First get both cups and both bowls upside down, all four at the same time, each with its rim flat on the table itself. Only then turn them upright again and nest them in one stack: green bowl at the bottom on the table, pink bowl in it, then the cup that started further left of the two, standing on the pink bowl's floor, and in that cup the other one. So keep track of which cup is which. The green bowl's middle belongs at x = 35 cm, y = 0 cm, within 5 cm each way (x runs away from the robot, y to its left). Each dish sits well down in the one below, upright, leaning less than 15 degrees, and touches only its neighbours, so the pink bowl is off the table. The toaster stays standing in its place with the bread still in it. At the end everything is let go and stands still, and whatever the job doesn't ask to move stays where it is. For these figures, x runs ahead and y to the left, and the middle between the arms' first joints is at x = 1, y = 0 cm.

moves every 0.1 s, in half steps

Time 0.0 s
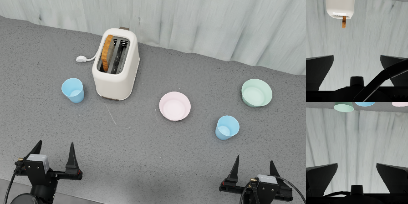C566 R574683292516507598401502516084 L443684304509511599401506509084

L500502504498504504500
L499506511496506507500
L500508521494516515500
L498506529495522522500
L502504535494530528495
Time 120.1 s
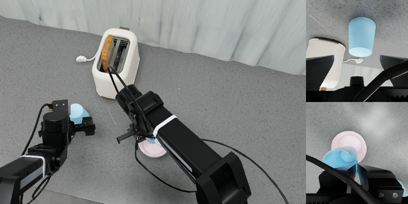C566 R503714318501600508409504459004 L443722334501573568401508493083

R502508492493504487497 L490508506505500512500
R503510495494504490497 L493510505504498509500
R503512495496504491497 L494510506502498508500
R503512495496502491497 L497512505502500505500
R503508495498502492497 L498506504
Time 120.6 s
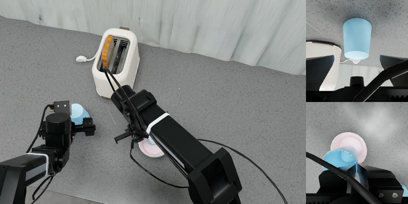C566 R502716318506600505409508460004 L441725335496572569400502492083

R505502496498502495497
R505500496
R505500496
R505500496
R503500495
R502500496
hold
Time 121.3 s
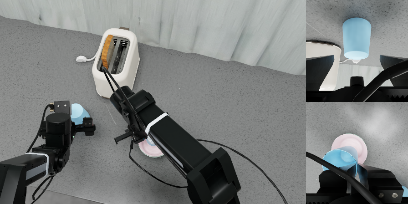C566 R503717317508600505409509460004 L441725335496572570400502492083

hold
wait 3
R502520496 L500508509
R503542495 L500518516
R500548496 L500528530
R496542503 L499532540
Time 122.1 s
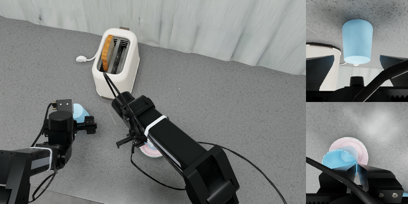C566 R504723316509600503409510460004 L441729338496572569400501493083

R496534503 L497532539
R499528502 L495530534
R499518502 L497520523
R499512502 L499510515
R502508501500500500521 L501504507502500501460
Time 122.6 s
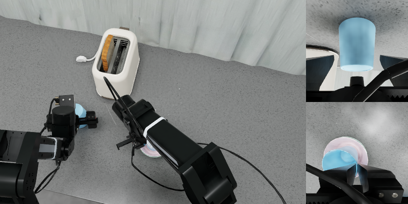C566 R503728316509600504409510461006 L441734344495571570400501492076

R502504501499500497521 L501504503500500500460
R502502501498500499515 L499504502500500500460
L500504500500500500460
L500504500500500500460
L499504497498500499460
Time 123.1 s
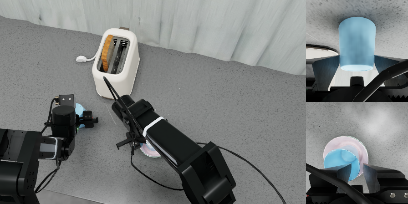C566 R503728317509599504409510461024 L441734345495571571400501492061

L499504497
R499488497 L499490497497500496490
R499474497501500503500 L499476497496500491490
R496450498505498507500 L508450498494502481490
R496430500509498514500 L516434500494502474490
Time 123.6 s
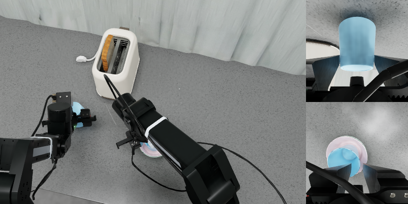C566 R503723316506600506408508461024 L441728344500573569400507493061

R503436499511496522500 L534440496491500466490
R512448499513494527500 L550454488487500461490
R518466505519492533500 L563470484484500457490
R516476509521490536500 L571476486485502456490
R517478511524490540505 L574478485486502454490
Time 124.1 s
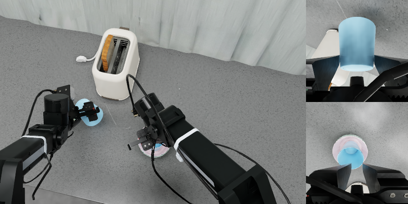C566 R509714314484597516410493457025 L453719342523576561407536491061

R516476513524490540505 L573474487486500454490
R515474515526490541505 L574472490488500455490
R513474514526490541500 L574472490488500455490
R514474512526490541500 L572470489488500455490
R514470512526488541500 L573468492488500455490
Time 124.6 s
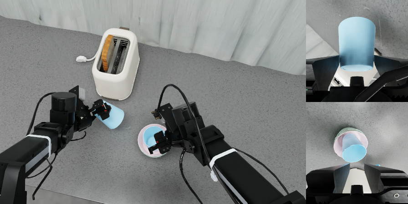C566 R515711315455585529417473451030 L470715338548570553424563485061

R517470511526488541500 L573468492490500456490
R518468510527488542500 L575468492491500454490
R516468509528488540505 L573470492488500455490
R516466509528488540505 L573470492488502455490
R517464507528488540505 L571468491488502455490
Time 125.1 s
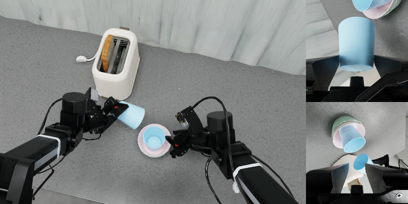C566 R521707316431561538430457442035 L486710336570555546449583478061

R519464506528488540500 L572468489488502455490
R520464504528488540500 L571464491489500453490
R520466502527490538500 L567462490490500456490
R511472501521492525500 L543468496494500469490
R503470504520492522500 L534468496495500475490
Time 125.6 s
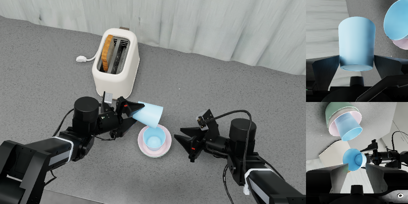C566 R526702316416535542446451432037 L500705334583536543475592470061

R500472504517492523500 L531470494494500477490
R503472504516492525500 L534470491496502478490
R501476503514494517500 L521476495499502486490
R495474502513496514500 L514480496499502488490
R489474503512496516500 L511484497499502490490
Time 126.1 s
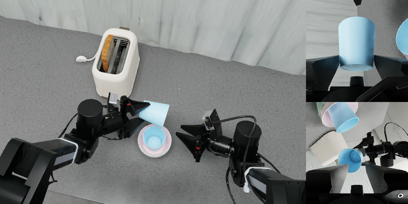C566 R526699317411519542454450427037 L505701333587528542486593467061

R486474504512496516500 L512484495500502491490
R487474502512494516500 L511486497499502493490
R491478500509494509500 L508488498
R489480499507496508500 L505492498
R487482500507496508500 L503492499
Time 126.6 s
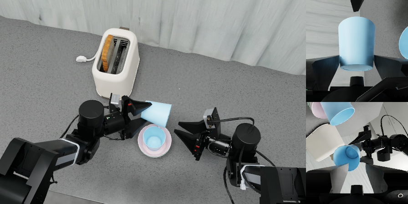C566 R524696318409509541460449424037 L506700332587526541489593465061

R488482501508496507500 L503492499
R494486499507498504500 L503492499
R496490498505498503500 L503492499
R496494498 L503494499
R496496495 L502494501
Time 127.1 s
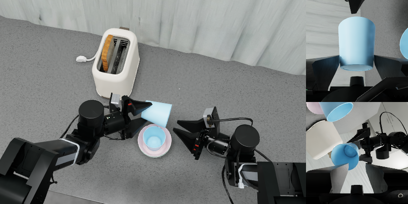C566 R523694319409506541462449423037 L506699332588525541489593466061

R496494495 L502496501
R496496495
R496496498
R498496499
hold
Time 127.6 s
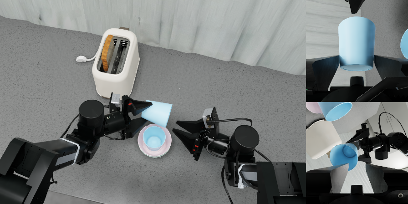C566 R523694318409505540463450422037 L506699332588525541490593466061

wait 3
R488500505
R479502509
R474504515
R477506517
R481504515
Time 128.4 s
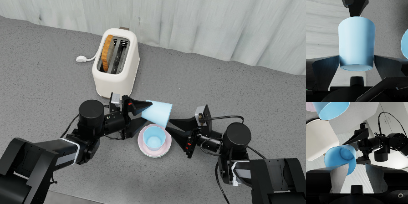C566 R517694320408505539464451421037 L506699332588525541490594466061

R484504512
R487504511
R493504510
R493504510
R491504509
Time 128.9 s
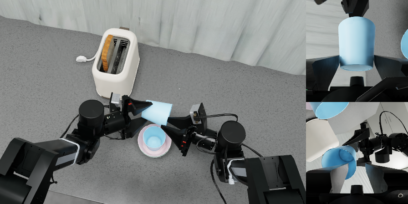C566 R514694321408505539464451421037 L506699332588525541490594466061

R488504509
R493504508
R499504506500502500464
R502504505500502500464
R502502505500502500478
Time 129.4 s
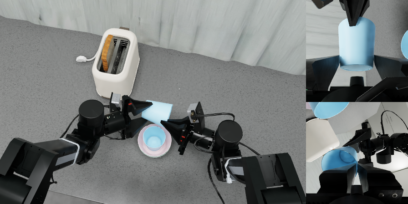C566 R513694322408505540463451421003 L507699332588524540490594466061

hold
hold
hold
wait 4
L498500499500500500524
L498502499500500500524
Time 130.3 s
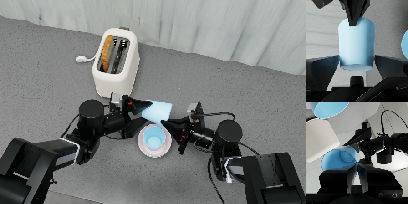C566 R513694323408505540463450421003 L506699332588524541490594466072

L500500500500500500520
hold
hold
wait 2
R509500496497500496498 L485498494
R515500492497500494498 L473494488
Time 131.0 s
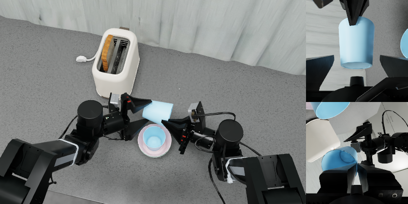C566 R514694323409506540462450422003 L505698331588524541490594466083

R516504491496500486498 L452484483
R511508488494498481498 L438478480
R507508488493498480498 L439478483
R500510491492500477498 L441478484
R494510494491500475498 L438476485
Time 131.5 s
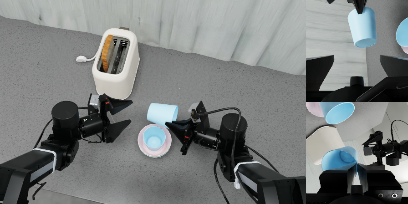C566 R517695321411522540454453425003 L490692328588523542491594467083

R489510494489500474498 L434472487
R492508493492500482498 L458484489
R492508493492500482498 L458482489
R489506494492500477498 L447474489
R488504493492498473498 L434466492
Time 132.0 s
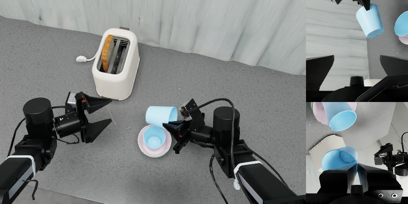C566 R515697320417540539445456428003 L477686327588524542491594466083

R492506493493498483498 L459480492
R492508493493500480498 L458482489
R488504493493500476498 L445474488
R485502494491498475498 L440468488
R489506492488500468498 L457476486
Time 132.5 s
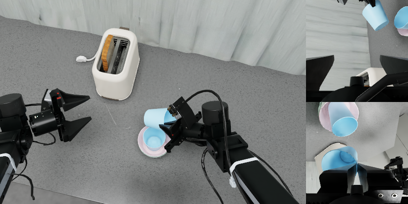C566 R513698320426558536438463431003 L464679325587524542491594466083

R487510491486500463498 L466482486
R485512490483500459498 L481490492
R488512489483502459498 L494496494
R489512487483502456498 L500498496
R489512487483502456498 L501496498
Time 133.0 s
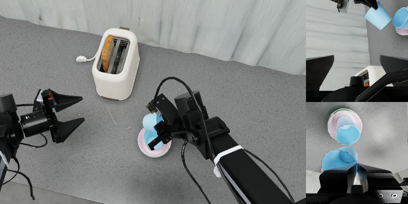C566 R509700319450582528428478435003 L460678324588524541490594466083

R490512485483502456498
R491512486482504458498
R491510486482504458498
R492510485482504458498
R493512483482504458498
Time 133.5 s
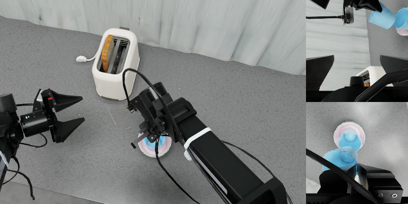C566 R505702317480596517423495437003 L460678324588524541491594466083

R493512483483504456498
R497514485485504465498
R503516486487504473498
R506514489492504477498
R504510493495502484498
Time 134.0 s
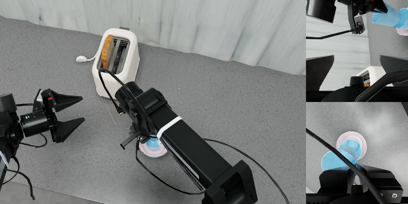C566 R504705316502600509422507437003 L460678324588523541491594466083

R502510492495502488498
R503512495496502491498
R503512495496502491498
R501506494497502494498
R501500494
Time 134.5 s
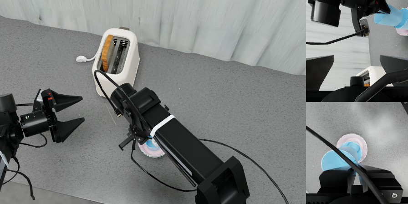C566 R504707315507600507422510438002 L460678324588523541491594466083

R501498494
R500500496
R502500496
hold
hold
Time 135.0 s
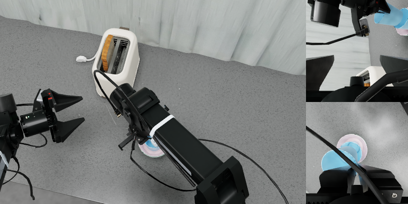C566 R504707315508599506422510438002 L460678324588523541491594466083

hold
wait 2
R500506496
R501510494502500496498
R501508494
R498508499
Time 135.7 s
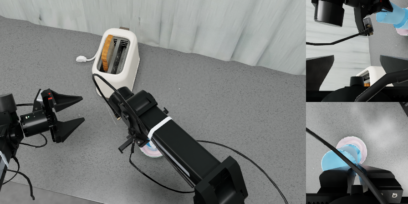C566 R504709314510599506423512438002 L460678324588523541491594466083

R499510502
R499508502
R499510502
R502514501
R502512501
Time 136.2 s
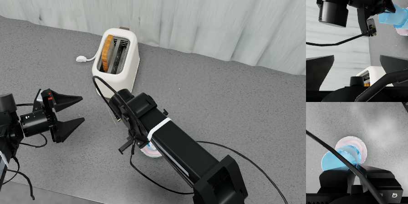C566 R504711314510599506422512438002 L460678324588523541491594466083

R501512503
R501514503
R502514501
R502516501
R502516501
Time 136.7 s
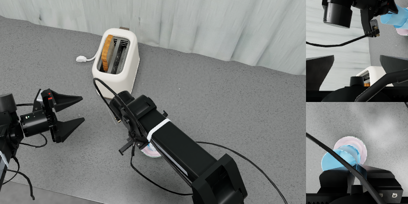C566 R504714314510599507422512438002 L460678324588523541491594466083

R502514501
R502514501
R502516501
R502516501
R501514503
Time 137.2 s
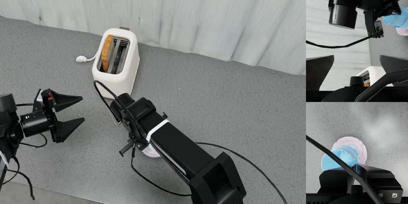C566 R504717314510599507422512438002 L460678324588523541491594466083

R502516501
R502514501
R504514502
R504516502
R504514502
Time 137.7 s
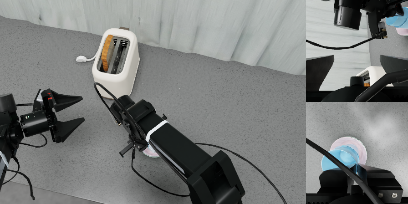C566 R504720314510599507422512438002 L460678324588523541491594466083

R504508502
R504506502
R504506502
R504506502
R500500500
hold
R500498500
hold
R500500500500500500522
R500500500500500500522
R500498500500500500516
hold
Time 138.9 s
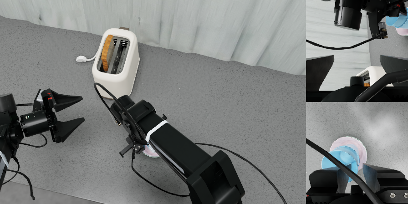C566 R504720314510599507422512438024 L460678324588523541491594466083

hold
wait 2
R498486499
R496474498
R500448496
R502428492
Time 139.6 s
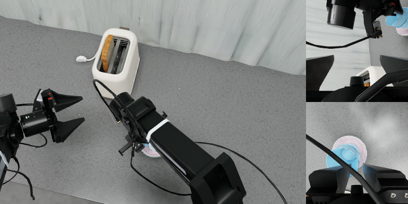C566 R504714314509599507422512438024 L460678324588523541491594466083

R525414488500500500515
R547414484498500499515
R568416487498500499523
R576418489498498499516
R560438489498498499515
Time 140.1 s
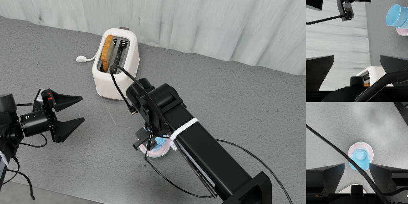C566 R517694312510599508421512439054 L460678324588523541491594466083

R541458491498498499508
R517480493
R506490497
R501496498
hold
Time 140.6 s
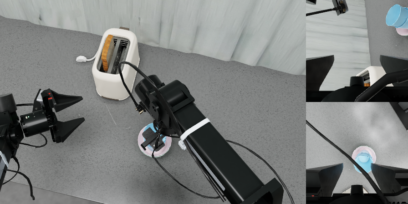C566 R520690311510599507422512439060 L460678324588523541491594466083

hold
hold
hold
hold
hold
hold
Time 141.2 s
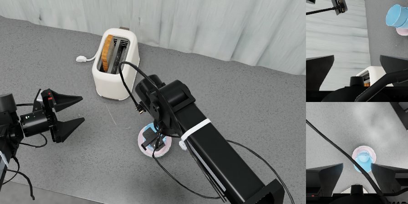C566 R520690311510599507422512438060 L460678324588523541491594466083

hold
hold
hold
hold
hold
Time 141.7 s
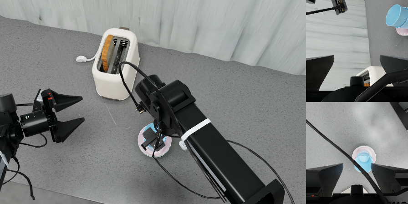C566 R521690311510599507422512438060 L460678324588523541491594466083

hold
hold
hold
hold
hold
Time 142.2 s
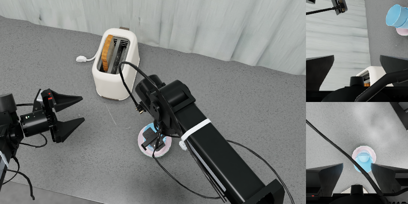C566 R521690311510599507422512438060 L460678324588523541491594466083

done
